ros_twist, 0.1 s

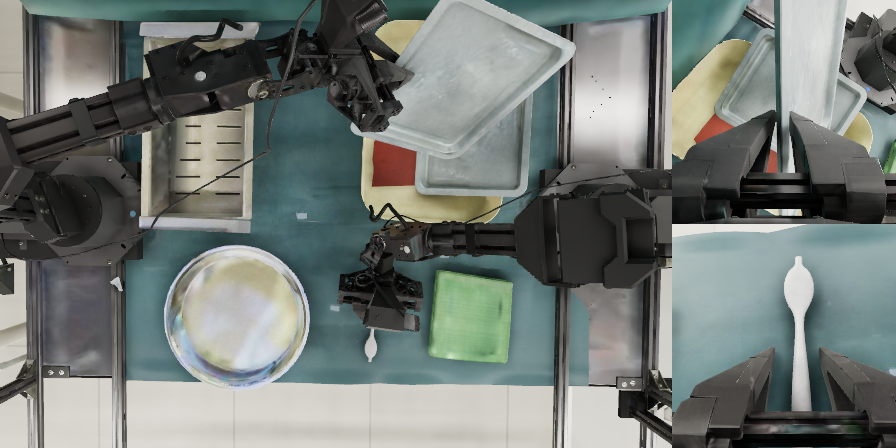R -204 -68 16, -82 6 -57, 7 100 -1, 33. L 188 -80 289, 19 -82 -55, -86 -41 31, 6. Camera 3 -3 859, -2 1 -100, 2 -100 -1

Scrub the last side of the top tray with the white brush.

right_twist: {linear: {x: 0.000, y: 0.000, z: 0.000}, angular: {x: 0.00, y: 0.00, z: 0.00}}
right_gripper: {position: 0.030}
left_twist: {linear: {x: 0.000, y: 0.000, z: 0.000}, angular: {x: 0.00, y: 0.00, z: 0.00}}
left_gripper: {position: 0.000}
